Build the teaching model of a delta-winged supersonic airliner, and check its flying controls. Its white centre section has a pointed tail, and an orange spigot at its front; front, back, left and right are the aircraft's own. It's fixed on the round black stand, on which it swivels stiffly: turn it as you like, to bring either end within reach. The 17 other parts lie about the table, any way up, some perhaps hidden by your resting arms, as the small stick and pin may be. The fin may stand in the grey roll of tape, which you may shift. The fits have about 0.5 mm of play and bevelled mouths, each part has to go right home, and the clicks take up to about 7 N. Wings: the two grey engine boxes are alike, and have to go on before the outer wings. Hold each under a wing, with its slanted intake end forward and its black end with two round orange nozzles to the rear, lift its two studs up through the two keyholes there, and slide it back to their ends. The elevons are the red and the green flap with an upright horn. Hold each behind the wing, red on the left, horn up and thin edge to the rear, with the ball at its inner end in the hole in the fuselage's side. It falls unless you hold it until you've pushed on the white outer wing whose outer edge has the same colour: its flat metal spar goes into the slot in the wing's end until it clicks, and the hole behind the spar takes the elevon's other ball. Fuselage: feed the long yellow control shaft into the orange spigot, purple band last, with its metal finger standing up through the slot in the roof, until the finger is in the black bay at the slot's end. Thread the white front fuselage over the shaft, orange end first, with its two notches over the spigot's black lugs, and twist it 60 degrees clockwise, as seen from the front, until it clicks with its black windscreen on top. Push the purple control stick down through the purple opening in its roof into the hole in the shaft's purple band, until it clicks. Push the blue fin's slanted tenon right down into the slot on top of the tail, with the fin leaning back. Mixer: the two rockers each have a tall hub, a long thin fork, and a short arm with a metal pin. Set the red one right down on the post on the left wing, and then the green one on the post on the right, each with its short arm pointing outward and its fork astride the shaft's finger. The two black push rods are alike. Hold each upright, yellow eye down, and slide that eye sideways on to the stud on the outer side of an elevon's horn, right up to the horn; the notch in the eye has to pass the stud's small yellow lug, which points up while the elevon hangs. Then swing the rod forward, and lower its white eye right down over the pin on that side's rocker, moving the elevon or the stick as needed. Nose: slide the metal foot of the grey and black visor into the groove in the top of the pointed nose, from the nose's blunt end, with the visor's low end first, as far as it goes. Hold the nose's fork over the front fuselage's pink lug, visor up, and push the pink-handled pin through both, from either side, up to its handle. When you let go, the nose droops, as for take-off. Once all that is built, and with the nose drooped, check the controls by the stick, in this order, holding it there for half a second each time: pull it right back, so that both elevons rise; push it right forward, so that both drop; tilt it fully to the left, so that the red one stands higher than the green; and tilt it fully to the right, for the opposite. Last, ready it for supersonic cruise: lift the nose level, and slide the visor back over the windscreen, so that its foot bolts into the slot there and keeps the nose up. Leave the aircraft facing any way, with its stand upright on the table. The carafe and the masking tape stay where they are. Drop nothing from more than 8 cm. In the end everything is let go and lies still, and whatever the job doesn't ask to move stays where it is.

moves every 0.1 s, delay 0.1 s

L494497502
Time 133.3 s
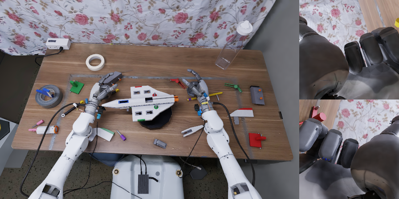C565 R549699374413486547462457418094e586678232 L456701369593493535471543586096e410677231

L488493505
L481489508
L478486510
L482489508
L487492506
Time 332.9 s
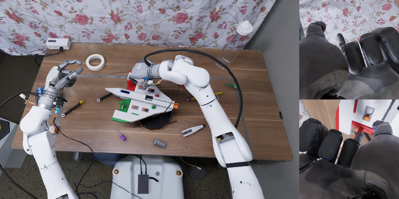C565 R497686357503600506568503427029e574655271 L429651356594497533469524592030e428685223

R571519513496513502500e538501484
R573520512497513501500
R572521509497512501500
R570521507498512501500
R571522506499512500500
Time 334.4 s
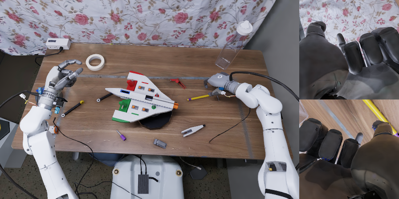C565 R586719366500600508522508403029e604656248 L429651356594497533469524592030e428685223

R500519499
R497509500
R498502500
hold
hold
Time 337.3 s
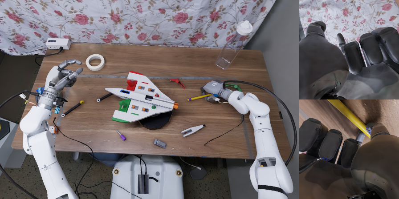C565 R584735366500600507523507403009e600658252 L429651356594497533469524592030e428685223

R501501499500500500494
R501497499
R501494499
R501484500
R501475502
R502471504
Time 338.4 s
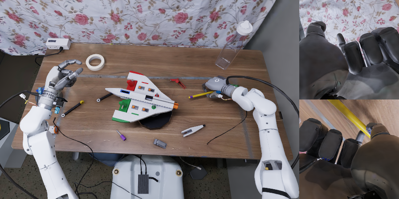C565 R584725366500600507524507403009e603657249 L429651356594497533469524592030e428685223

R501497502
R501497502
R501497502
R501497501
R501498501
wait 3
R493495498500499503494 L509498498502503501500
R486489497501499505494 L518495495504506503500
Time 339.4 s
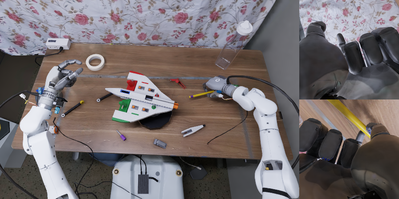C565 R583723366499600507524508403008e603657248 L430650356595497532469523592030e428685224

R476481493502498509494 L534493491507510505500
R468476490502498512494 L544490488509513507500
R461469486501497516494 L557489484512517507500
R454464484501497519494 L564486481514520507500
R451462483501498520494 L568486479514521506500
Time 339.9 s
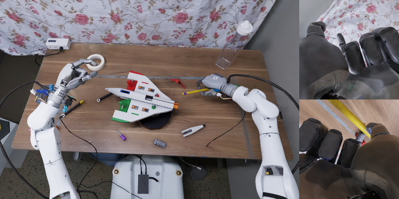C565 R566708362474596510524517404008e603660244 L453645348600505508492503600030e429685227

R450462482500498520494 L567485478514520505500
R450462480498498520494 L561487478512518502500
R451461480497498521494 L555489479510516501500
R451460479497498522494 L545493484507511500500
R451460478496498522494 L538496488504507500500
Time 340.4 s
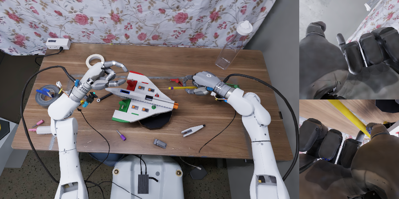C565 R539685352436577506519523405008e598669236 L482639337598511481521483596030e433684233

R451460476494497522494 L527500493501503500500
R451460476492496523494 L519500495
R452460475491496523494 L510501497
R453460475490496523494 L505501498
R458465475490495520494
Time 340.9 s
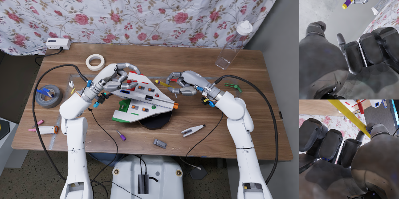C565 R518665343412548495516518403008e590676232 L489639336597511479523483596030e436684233

R462470477490495518494
R468476481492496515494
R473480483493496512494
R481486488495497509494e494504496
R487490492496498506494
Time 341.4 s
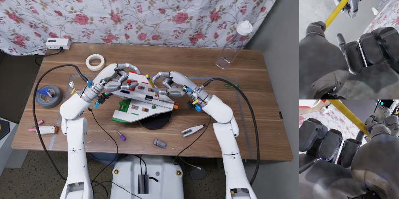C565 R504653335404524484519509402008e583680229 L489639336597511479523483596030e436685233

R493498495498499502494
R497500497
R498501499
R498501499
R499501499
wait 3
L503501499500498500500
L506502498500496500500
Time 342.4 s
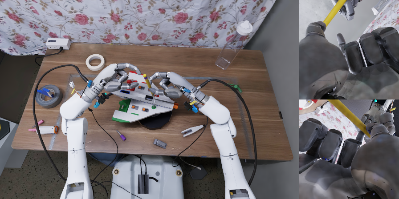C565 R502652334404522483519508402008e582681228 L489639336597511480521483596030e437685232

L510503495500495499500
L511503494500494499500
L512503495500496500500
L512502496
L510501497500499500500
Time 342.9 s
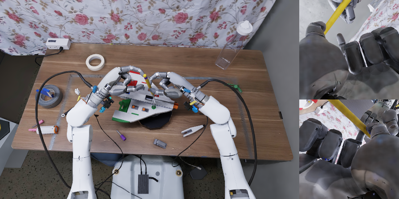C565 R502652334404522483519508402008e582681228 L494640334599511488514483598030e441686226

L509501498
L506501498
L505500499
L506500499
L508500499
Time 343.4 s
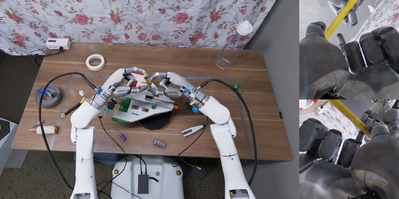C565 R502652334404522483519508402008e582681228 L498641334599511489513483598030e443687224

L505500499
L502500499500500499468
L500500500500499500468
L500500500500499500493
L500500500500500500493
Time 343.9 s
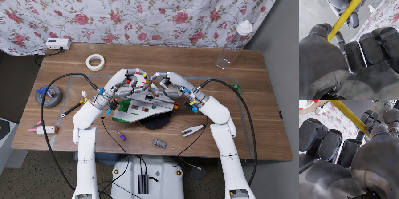C565 R502652334404522483519508402008e582681228 L499641333599510489512483598009e443687224

L500500500500500500493
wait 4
R499499499500500500519
R499499499500500500519
R500499499500500500513
hold
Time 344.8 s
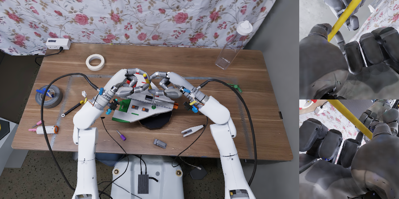C565 R502652334404522483520508402022e583681228 L499641333599510489512483598009e443687224

hold
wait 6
R508499502
R517497504
R527495507
R533493509500501500500
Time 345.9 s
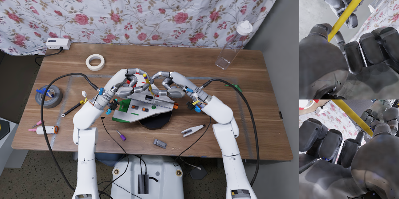C565 R507651334404521482520507402022e584680227 L499641333599510489512483598009e443687224

R542495514497506503500
R548499518495511506500
R557505521492516508500
R562507523490518510500
R565507523489519511500
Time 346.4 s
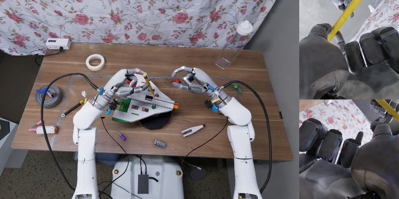C565 R532650343400509500500499400022e587680222 L499641333599510489512483598009e443687224

R565507522490520511500
R565507520491520510500
R564506519491519510500
R557505516493517509500
R551503514494515507500
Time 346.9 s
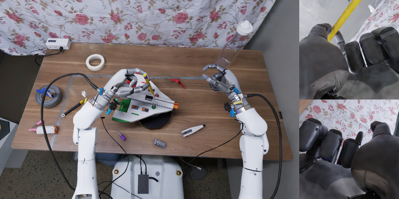C565 R563653353406494532469480407022e586681215 L499641333599510489512483598009e443687224

R540503511495511506500
R534501509496509505500
R523501506497507503500
R516500505499505502500
R507499502
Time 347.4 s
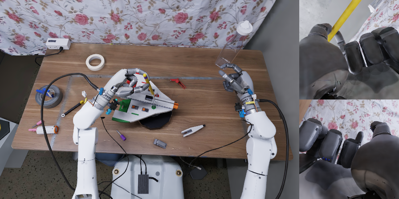C565 R578655356412490546458472414022e585682214 L499641333599510489512483598009e443687224

R503500501
R501498501
hold
hold
hold
hold
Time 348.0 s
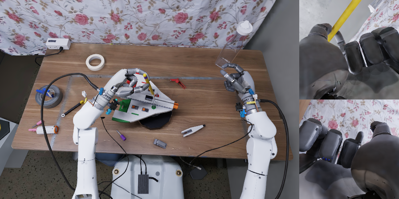C565 R579655357412489547457472414022e586681214 L499641333599510489512483598009e442687224

hold
R493497496501498497509 L499503496502501503493
R485495491503495493509 L498506492503503506493
R472490483506490487505 L496510486505505511493
R463489479508487483500 L494512483508505515493
R454486473511483478500 L492514479510507518493
R448484469513481475500 L491516476511509521493
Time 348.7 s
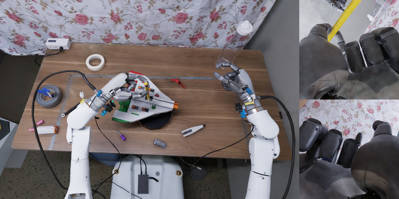C565 R565649349405507531469492405029e591679214 L498647326593532483525477594009e435686225

R446483467514480474500 L491515478511508520493
R446482467515480475500 L491512481510507518493
R448481467517480475500 L493511484508506514493
R448481466518480476500 L494508487507506512493
R450481465519480477500 L496506491505504508493
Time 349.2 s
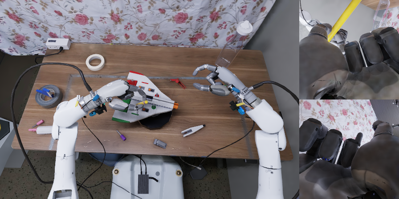C565 R540640333410544506506525403029e600672220 L495653316578559479544473585009e424683228

R450482464520480477500 L497503494504503505493
R451483464521480478500 L498502497502502503493e485495500
R452483462522480479500 L499500499e486495500
R456487465520482482500
R459490467519483485500
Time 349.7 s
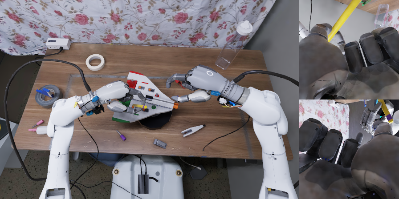C565 R516632315432573500548546425030e605664232 L494654314574564479548472583009e419681229

R465499475514488490500
R471506482510491493500e499494513
R480511491505495497500e499499505
R487512496502498498500
R494509498 Le494498498
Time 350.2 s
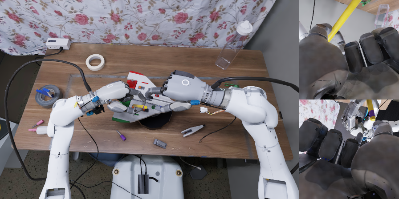C565 R504634309440580504562550440030e605661239 L494654314574564479548472583009e418681229

R497504498 Le494498499
R499502499
R499502500
R499502500
R499502500
hold
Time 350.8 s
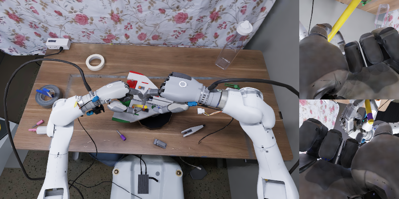C565 R503635308440580504563550440030e604662239 L494654314574564479548472583009e417681229

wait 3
R495506499
R491511499
R493509498
R494508498
R494508499
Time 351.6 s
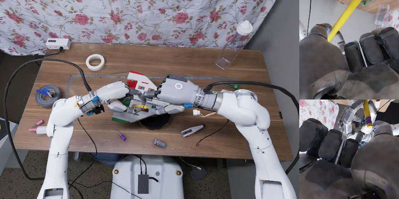C565 R501638309440580504562550440030e603663239 L494654314574564479548472583009e417681229

R493508498
R494507498
R495506499
R496506499
R496505499
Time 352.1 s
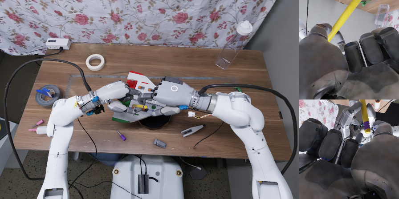C565 R498642308440580504563550440030e601665238 L494654314574564479548472583009e417681229

R496505499
R498503499499500501469
R499501499499500501469
R500501500500500500493
R500500500500500500493
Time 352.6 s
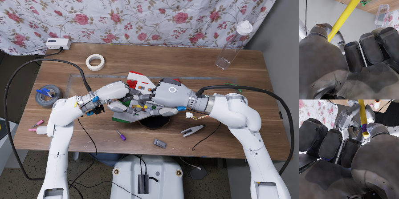C565 R497643308440580503562550439009e601666238 L494654314574564479548472583009e417681229

R500500500500500500493
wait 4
L500500500500500500518
L500500500500500500518
L500500500500500500513
hold
hold
hold
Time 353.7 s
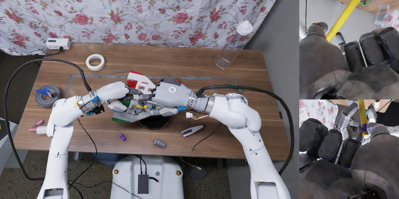C565 R497643308440580503562550439009e601666238 L494654314574564479548472583023e417680230

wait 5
L495495502
L489491503
L483487505
L481485506
L485487506
L489491505e486492503
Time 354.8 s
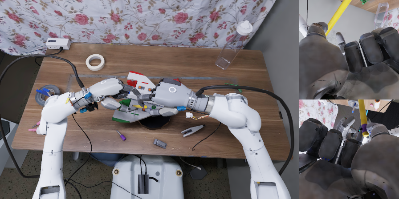C565 R497643308440580503562550439009e601666238 L488648316574563479548472583023e414679232

L494496503e489494500
L498500502
hold
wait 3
L500502496498499498500e499502491
L502506486495496494500e497505472
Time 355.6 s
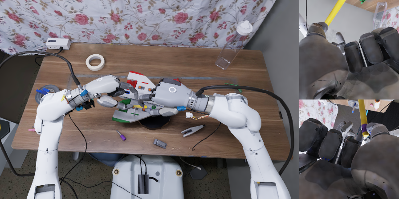C565 R497643308440580503562550439009e601666238 L486647316575563479547472583023e411677228

L504511473491494490500e494506449
L505515464487493488500e493503433
L505516462485492488500e492498429
L504514465486493490500e493493436
L502510474490495494500e496493456
